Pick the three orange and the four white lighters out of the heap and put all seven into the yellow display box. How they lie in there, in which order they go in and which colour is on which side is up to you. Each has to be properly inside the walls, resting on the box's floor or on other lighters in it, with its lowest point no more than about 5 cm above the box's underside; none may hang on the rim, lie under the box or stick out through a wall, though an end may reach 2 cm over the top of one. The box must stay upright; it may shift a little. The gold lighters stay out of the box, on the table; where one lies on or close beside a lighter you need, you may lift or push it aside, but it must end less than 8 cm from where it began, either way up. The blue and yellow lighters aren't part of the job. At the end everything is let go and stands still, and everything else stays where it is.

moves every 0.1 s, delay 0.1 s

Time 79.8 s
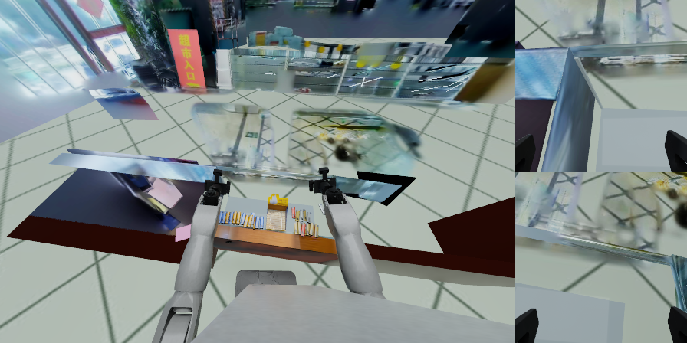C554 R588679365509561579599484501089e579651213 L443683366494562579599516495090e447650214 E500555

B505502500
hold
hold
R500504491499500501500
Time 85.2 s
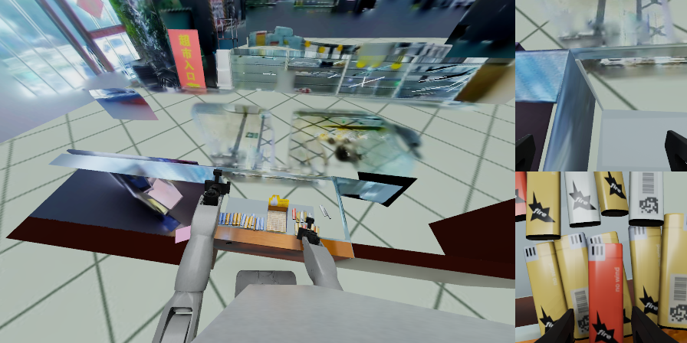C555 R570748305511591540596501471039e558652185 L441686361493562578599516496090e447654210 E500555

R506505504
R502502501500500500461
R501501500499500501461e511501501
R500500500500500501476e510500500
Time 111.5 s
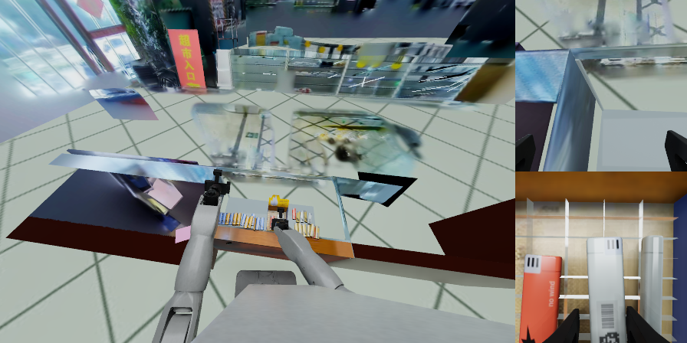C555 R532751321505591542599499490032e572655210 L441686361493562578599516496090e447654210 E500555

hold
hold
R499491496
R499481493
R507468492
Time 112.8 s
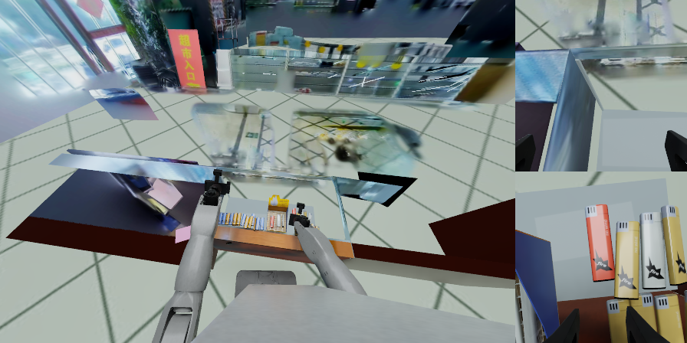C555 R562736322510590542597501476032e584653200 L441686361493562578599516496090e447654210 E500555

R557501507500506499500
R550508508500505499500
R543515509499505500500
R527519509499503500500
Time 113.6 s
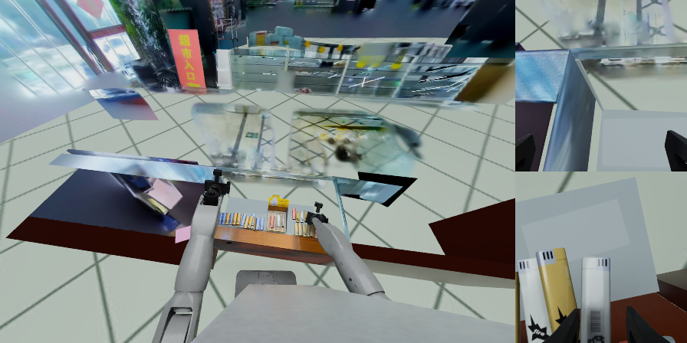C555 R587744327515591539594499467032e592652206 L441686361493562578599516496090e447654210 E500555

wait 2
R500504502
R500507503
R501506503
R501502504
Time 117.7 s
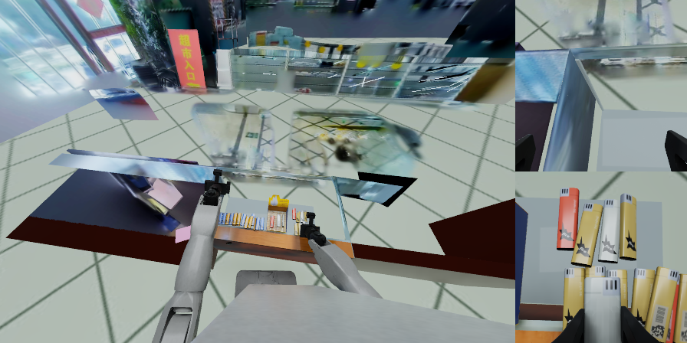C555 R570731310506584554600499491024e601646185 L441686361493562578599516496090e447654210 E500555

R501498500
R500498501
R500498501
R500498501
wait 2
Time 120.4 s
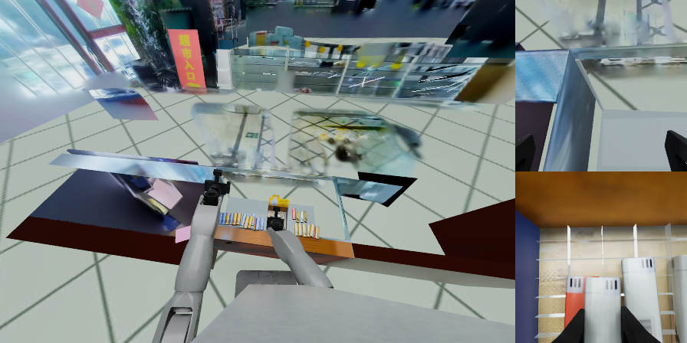C555 R525749325508586551599499486028e562655208 L441686361493562578599516496090e447654210 E500555

hold
hold
hold
R499491497
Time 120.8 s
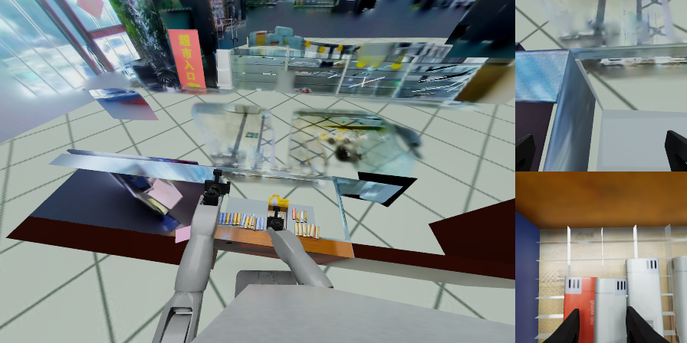C555 R526749325508586551599499486032e562655208 L441686361493562578599516496090e447654210 E500555

R498482493
R499469487
R501463480
R517469483497500500507
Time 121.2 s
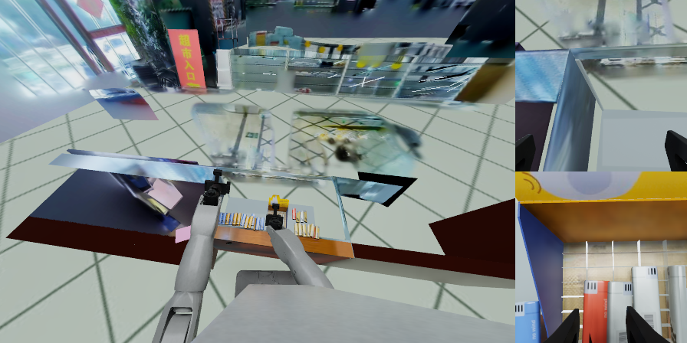C555 R522736324506585552599501487032e564654204 L441686361493562578599516496090e447654210 E500555

R535475491496500500507
R553487506496500499500
R559494515497500499500
R556499518497499500500
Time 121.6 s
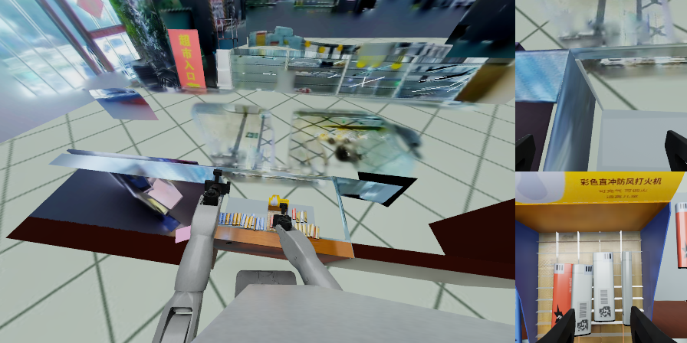C555 R536731322506588547599500487037e570654199 L441686361493562578599516496090e447654210 E500555

R553500519497499500500
R545509519497499499500
R539517519497500499500
R525524516
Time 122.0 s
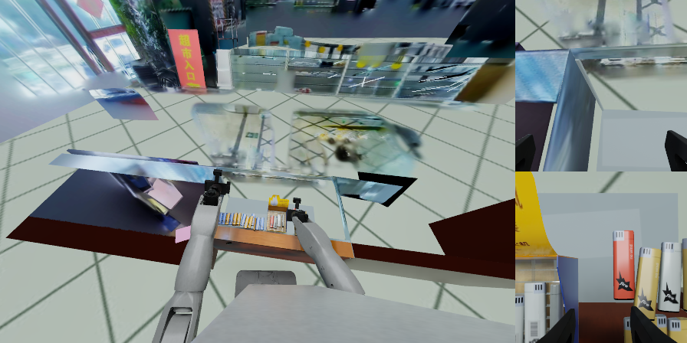C555 R555733329506590543599500488037e580654205 L441686361493562578599516496090e447654210 E500555

R514527513
R506525510e507498520
R499522507e504499518
R501511505
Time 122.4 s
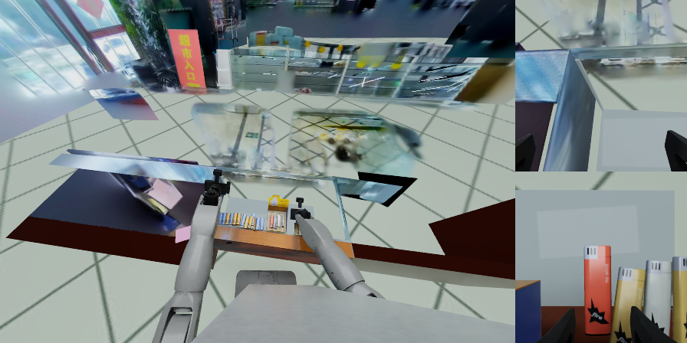C555 R559744333505591541599500488037e583653213 L441686361493562578599516496090e447654210 E500555

R503503503
R503499501
R502499500
R502500500
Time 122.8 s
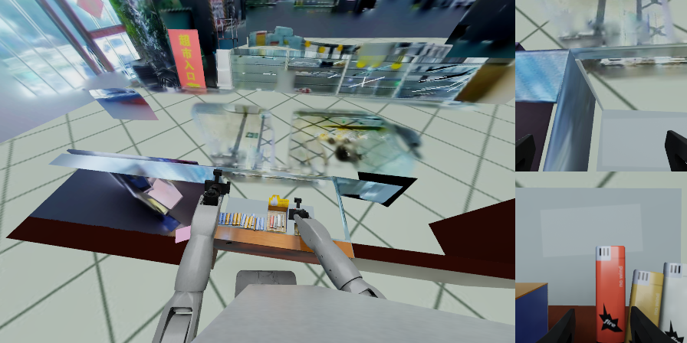C555 R559745334505591541599500488037e583653215 L441686361493562578599516496090e447654210 E500555

hold
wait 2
R502504502500500501500
R504508505500500502500
R506510506500500502500
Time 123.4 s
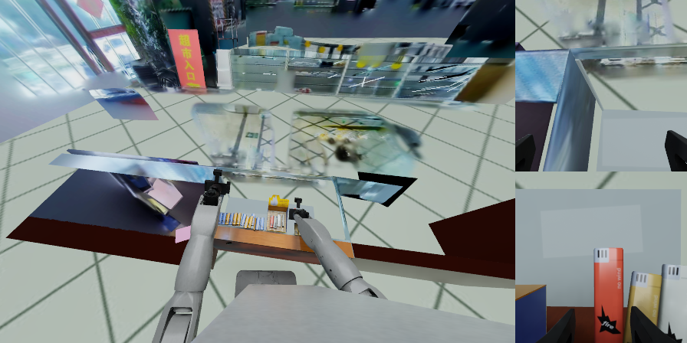C555 R559746335504591542599501488037e583653215 L441686361493562578599516496090e447654210 E500555

R506510506500500502500
R503509503
R501509500
R499506498500500500522
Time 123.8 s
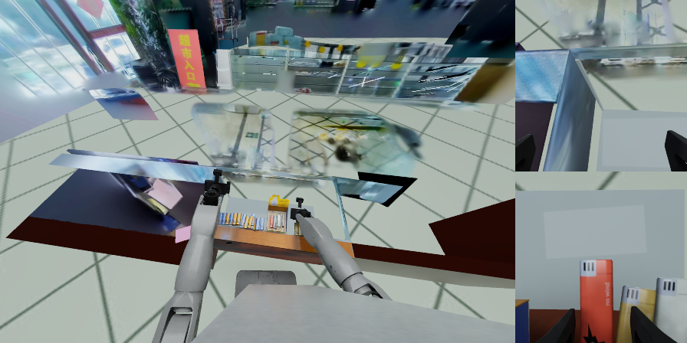C555 R562749336503591542599503488037e584653218 L441686361493562578599516496090e447654210 E500555

R498503499500499501522
R498502498499499500513
R499502498
R499502498
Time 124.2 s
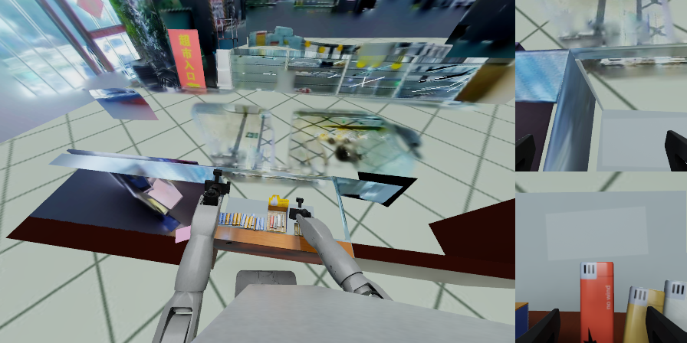C555 R562750337502590543599504488058e584653218 L441686361493562578599516496090e447654210 E500555

R498502498
R499502498
R500496499
R500489501
R498487495500500499472
R495487489501500499472
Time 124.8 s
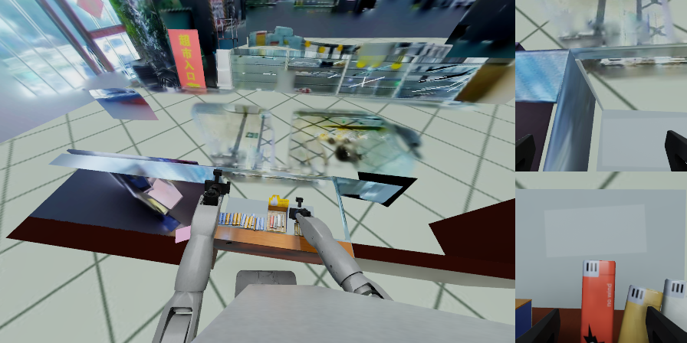C555 R561747337502591542599503489053e584653218 L441686361493562578599516496090e447654210 E500555

R495493481500500498483
R497497476
R498498485
R499498494
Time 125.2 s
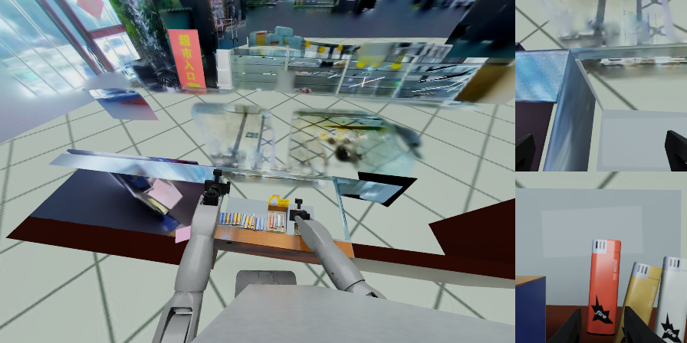C555 R559745331504591542599501489029e584653212 L441686361493562578599516496090e447654210 E500555

hold
R502498502
R502498502
R501498502
R500498502
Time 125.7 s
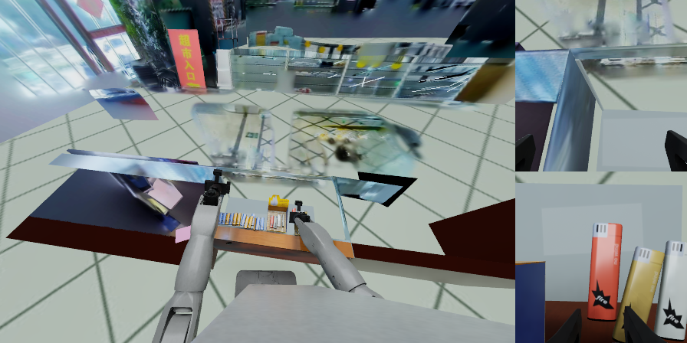C555 R559745329504591542599501489029e585653210 L441686361493562578599516496090e447654210 E500555

hold
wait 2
R503499505500504499510
R507498509500507499510
R504502510500505502506
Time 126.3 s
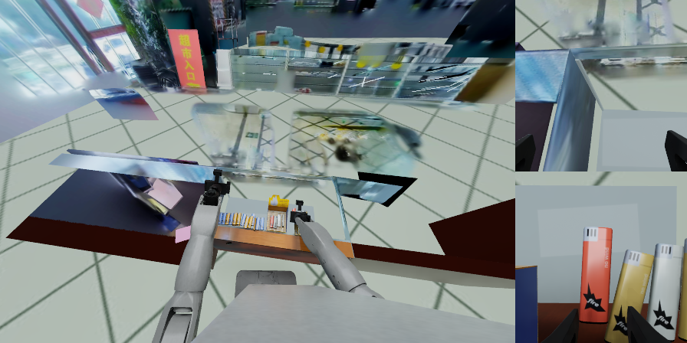C555 R562744331507591541599499486035e584653211 L441686361493562578599516496090e447654210 E500555

R496509507501501504500
R497514504
R499515502499500502500
R498512500
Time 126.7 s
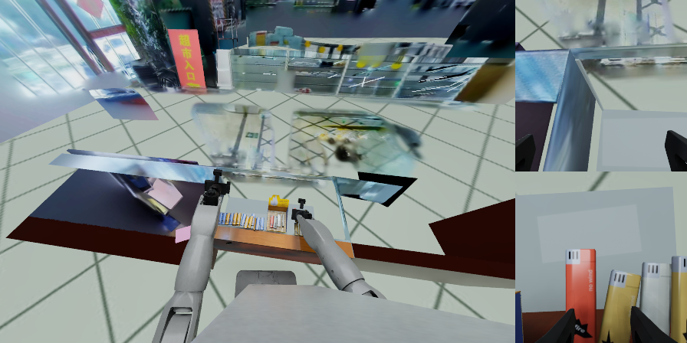C555 R564747334507591542598501482038e583653214 L441686361493562578599516496090e447654210 E500555

R497508500
R496505499500500501522
R496504498500500501522
R497502498500500500513
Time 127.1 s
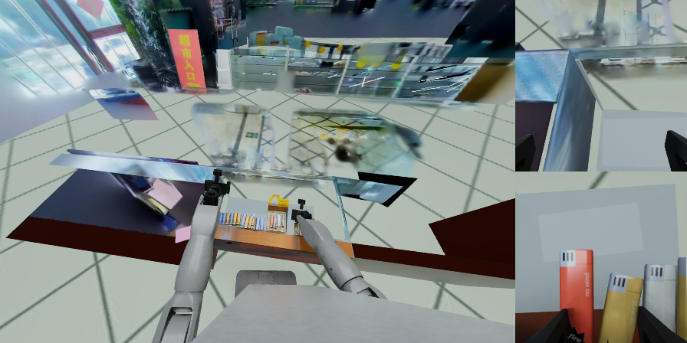C555 R565750334506591542598502482052e583653215 L441686361493562578599516496090e447654210 E500555

R497502498
R497502498
R497502498
R498502498
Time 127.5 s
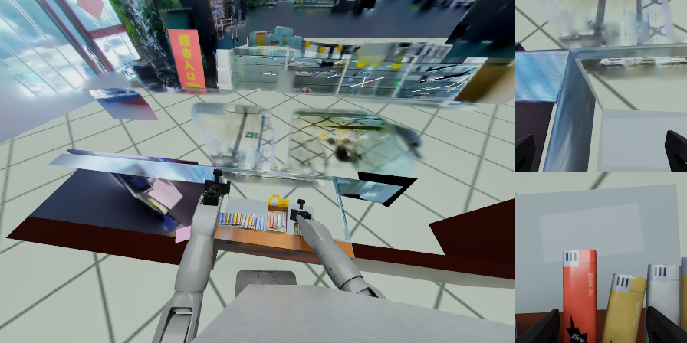C555 R564750334506591542598502482059e583653215 L441686361493562578599516496090e447654210 E500555

R502501498
R505501498
R505500499
R503500500
R502493501
R501487502
R496486497500500500472
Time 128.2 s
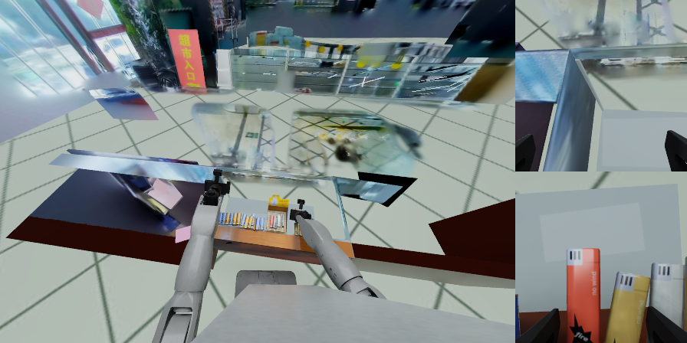C555 R563749335505591542598503482059e582653215 L441686361493562578599516496090e447654210 E500555

R495491491500500498472
R493496483499500498483
R492497482499500498500
R495499488e503500492
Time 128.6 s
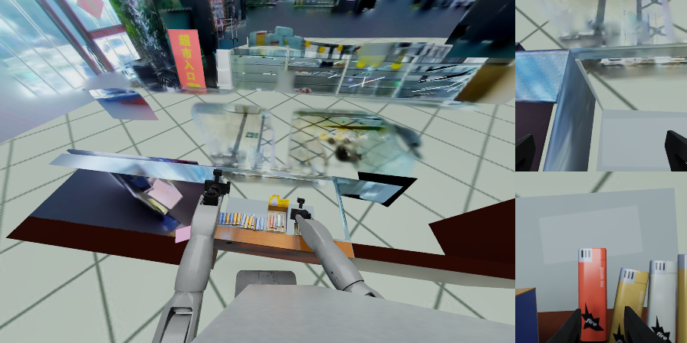C555 R562744333507590543598501482029e582653212 L441686361493562578599516496090e447654210 E500555

R498500495e505499498
hold
R503499500
R505498501
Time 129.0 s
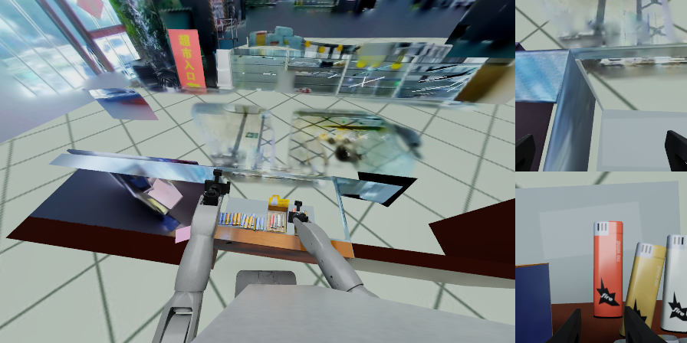C555 R558745329506591541599501483029e582654210 L441686361493562578599516496090e447654210 E500555

R504499501
R502499501
hold
hold
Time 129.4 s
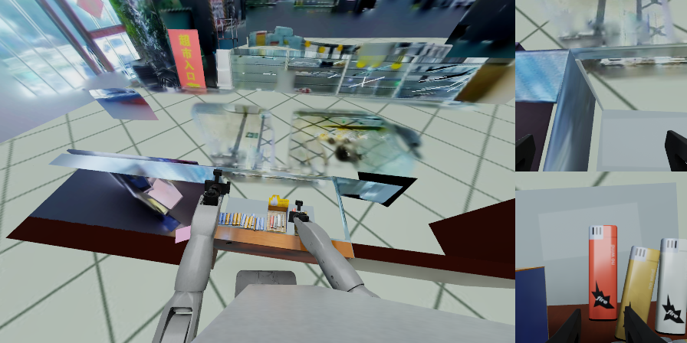C555 R559744330507591542598501483029e583653210 L441686361493562578599516496090e447654210 E500555

R500502502502500499500
R500503505505500499500
R500505505506500499500
R500507503506499499500
R499507504506499499500
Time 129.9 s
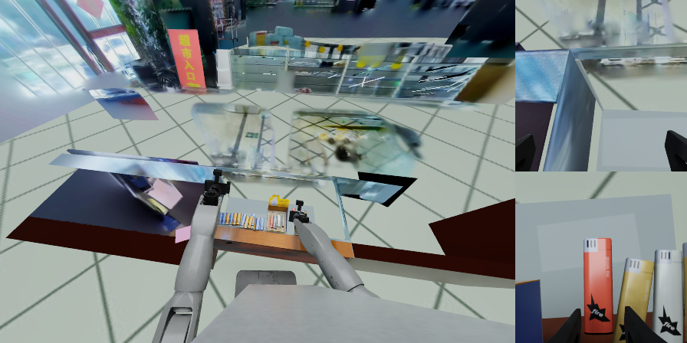C555 R560745332509587548598500481029e583653210 L441686361493562578599516496090e447654210 E500555

R500506504505500499500
R501507504
R499507505
R498504506
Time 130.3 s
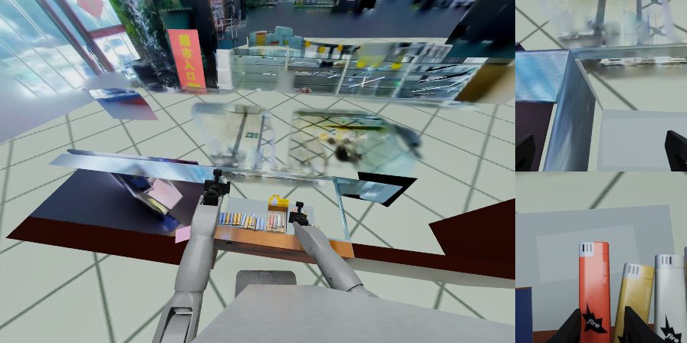C555 R561748332511584553598500481029e583653210 L441686361493562578599516496090e447654210 E500555

R498502505
R498501503
R498501501
R497501500
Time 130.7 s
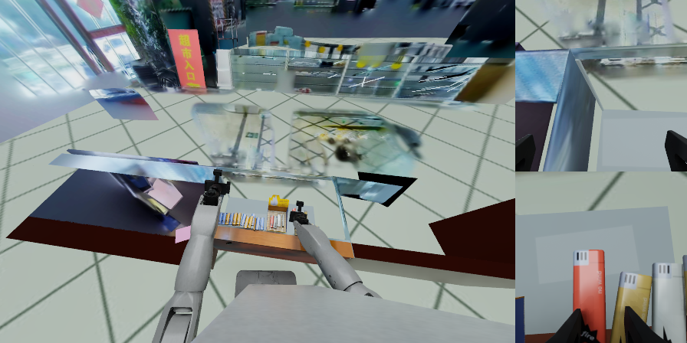C555 R562749334511584553598499481029e583653212 L441686361493562578599516496090e447654210 E500555

R497501500
hold
hold
hold
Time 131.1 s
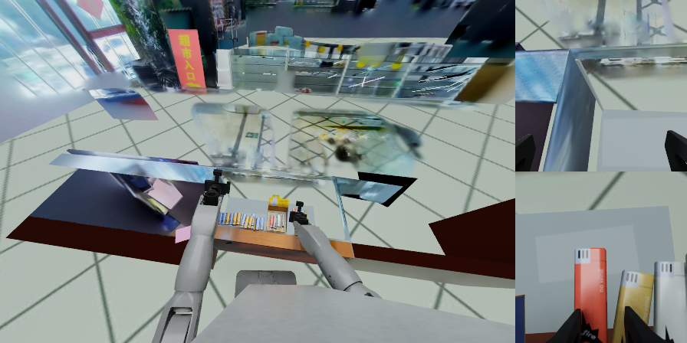C555 R562749334511584553598499481029e583653212 L441686361493562578599516496090e447654210 E500555

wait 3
R498500500
R495500501
R494500501
R493499501
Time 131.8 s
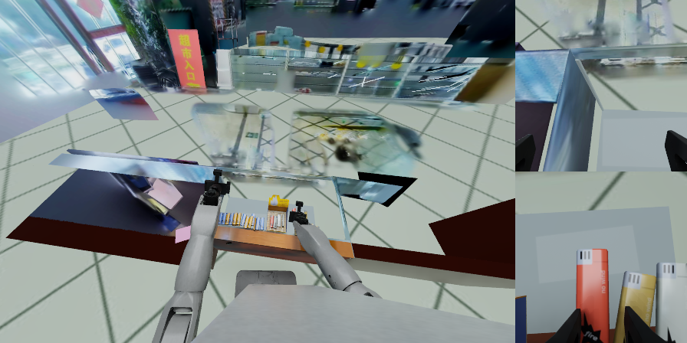C555 R561749334510584553598499482029e583653212 L441686361493562578599516496090e447654210 E500555

R495501502
R498503503
R500502502
hold
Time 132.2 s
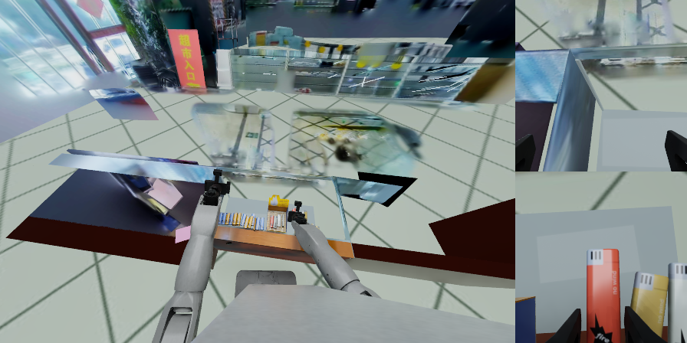C555 R560750335510584553598499482029e582654213 L441686361493562578599516496090e447654210 E500555

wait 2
R499500501500499500500
R498501501
R499504503
R501507504
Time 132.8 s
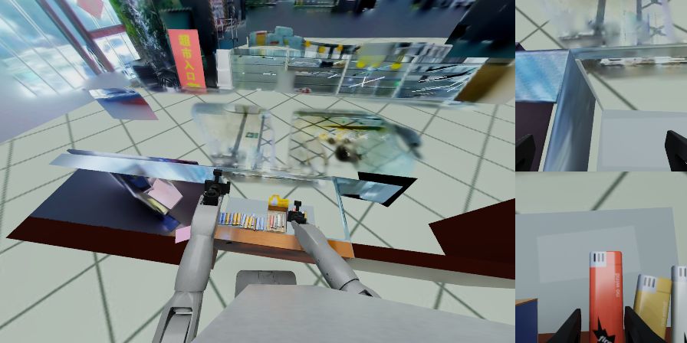C555 R559750335510584553598499482029e581654214 L441686361493562578599516496090e447654210 E500555

R501506504
R500504504
R499502503501500500470
R500501501500500500470
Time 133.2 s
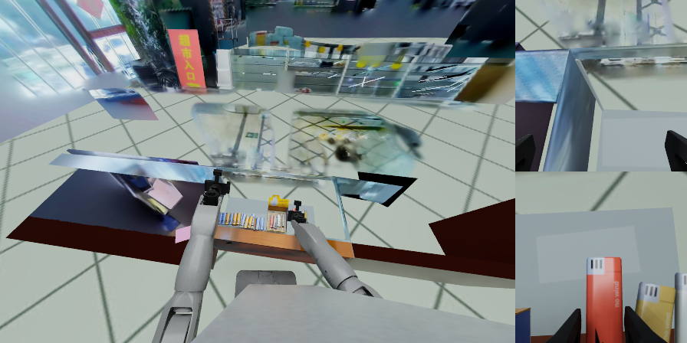C555 R560752337510584553598499482024e581654216 L441686361493562578599516496090e447654210 E500555

R499501500500500500476
R499501500500500500476
R499501499500500500476
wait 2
R500493496
R500485493
R498474485500498500490
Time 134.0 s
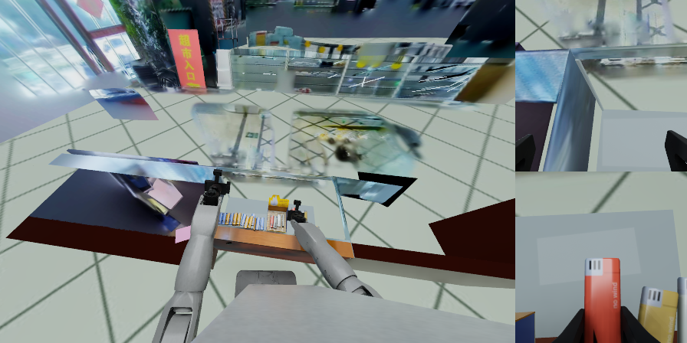C555 R558748338509583555599500483024e581653213 L441686361493562578599516496090e447654210 E500555

R498473471
R501475458499497500490
R501477453499497500490
R501480453499497500490
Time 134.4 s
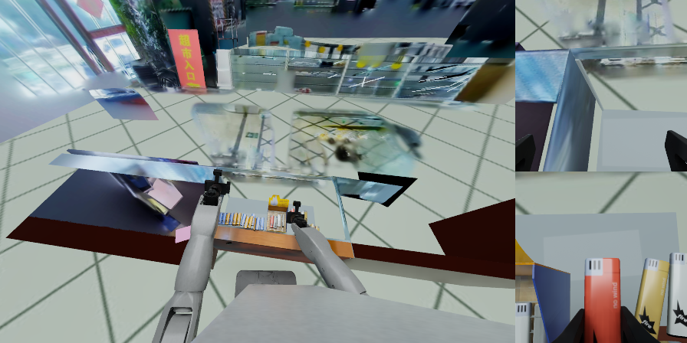C555 R555738328507583555599501487024e585653203 L441686361493562578599516496090e447654210 E500555

R499479458499497500490
R500483469
R501486478e504494476
R502494488e500497486
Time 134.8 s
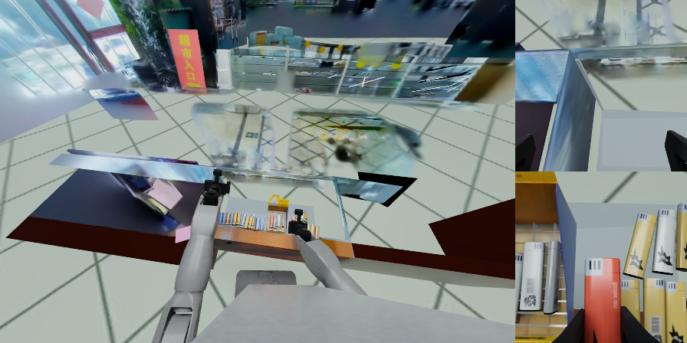C555 R553731314505584554600501490024e591650189 L441686361493562578599516496090e447654210 E500555

R502497495
R502499499
R502499500
R501498501
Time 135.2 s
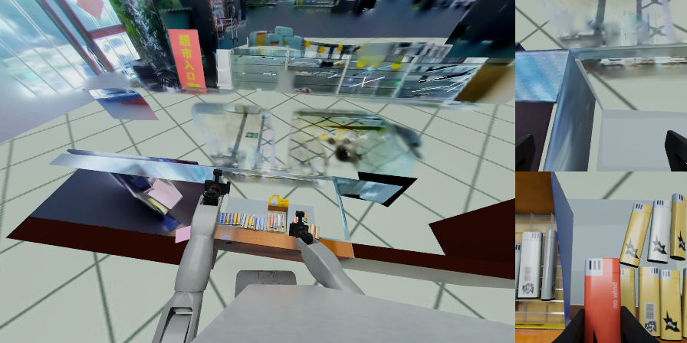C555 R554730311505584554599501490024e591650187 L441686361493562578599516496090e447654210 E500555

R502498501
R502498501
hold
hold
hold
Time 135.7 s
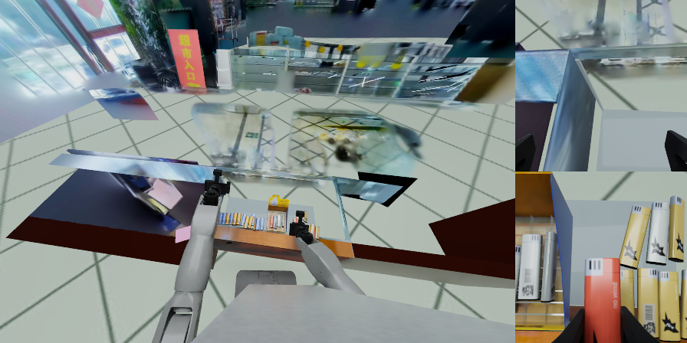C555 R554730312505584554599501490024e590650187 L441686361493562578599516496090e447654210 E500555

hold
R490499503
R480499506
R465498510
R449496515
R450505518
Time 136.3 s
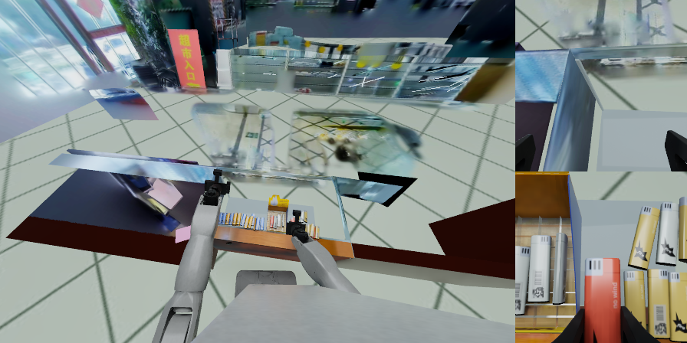C555 R548730313507584553599499489024e585651189 L441686361493562578599516496090e447654210 E500555

R459515520501501501490e461508523
R478526517e471505521
R488531512
R495529509
